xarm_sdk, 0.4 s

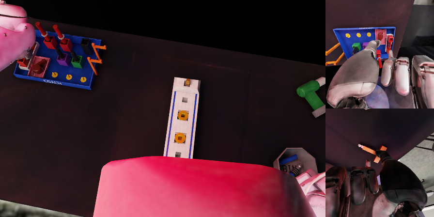R 215 -193 59, 25 -12 -96, -10 -99 10, 32, tips -52 -68 199, -48 -108 199, -28 -75 101, -8 -76 93, 11 -84 84. L 532 487 127, -21 26 -94, 72 69 3, 39, tips -51 71 197, -48 119 196, -28 79 96, -7 80 91, 13 87 82. Camera 172 37 790, 34 4 -94, 13 -99 0
right.set_servo_cartesian([214.5, -192.8, 58.6, 173.8, -15.1, -3.9])
right.set_gripper_position(286)
right.move_thumb(-52.4, -67.8, 199.5)
right.move_index(-48.3, -108.0, 199.4)
right.move_middle(-28.2, -74.6, 101.0)
right.move_ring(-8.3, -75.7, 92.6)
right.move_little(11.3, -83.8, 83.7)
left.set_servo_cartesian([532.4, 487.4, 126.9, 178.3, -19.7, 134.5])
left.set_gripper_position(335)
left.move_thumb(-51.1, 70.7, 196.6)
left.move_index(-48.4, 119.0, 195.7)
left.move_middle(-27.6, 78.8, 96.4)
left.move_ring(-6.8, 80.0, 90.6)
left.move_little(12.5, 86.6, 82.0)

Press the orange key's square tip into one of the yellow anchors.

right.set_servo_cartesian([214.9, -193.3, 40.8, 173.8, -15.1, -3.8])
right.set_gripper_position(309)
right.move_thumb(-52.3, -68.2, 199.4)
right.move_index(-48.1, -107.4, 199.2)
left.set_servo_cartesian([532.1, 487.4, 126.6, 178.3, -19.7, 134.5])
left.set_gripper_position(358)
left.move_thumb(-50.9, 71.2, 196.5)
left.move_index(-48.2, 118.3, 195.5)
left.move_ring(-6.8, 79.9, 90.6)
